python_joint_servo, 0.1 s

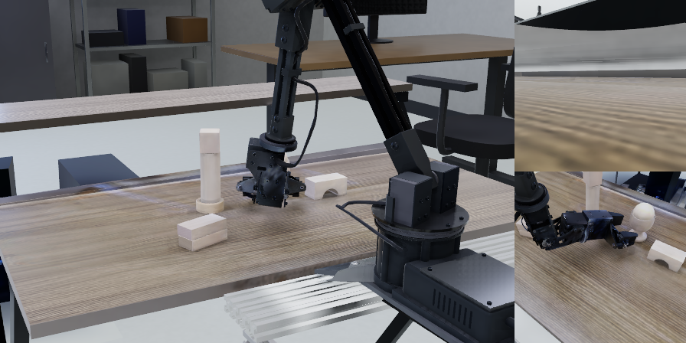R joints 18 34 47 49 -71 -7, 344 -8 30, 85 -49 -21, 50 87 1, 51. Camera -542 491 345, 85 -45 -28, -47 -88 0
arm.servo_j([0.312, 0.599, 0.825, 0.857, -1.232, -0.116])
arm.gripper.move(0.051)

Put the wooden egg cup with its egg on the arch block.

arm.servo_j([0.219, 0.630, 0.757, 0.785, -1.174, -0.146])
arm.gripper.move(0.052)
